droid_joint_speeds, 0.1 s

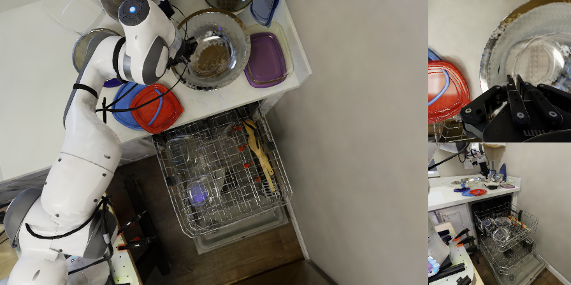R joints 32 49 18 -55 -24 113 136, 639 522 128, 24 2 -97, 97 8 24, 9. Camera 570 145 979, 5 10 -99, 91 -41 0

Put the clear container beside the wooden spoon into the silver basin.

[0.00, -0.03, -0.03, -0.15, -0.03, 0.15, 0.04, 1.00]
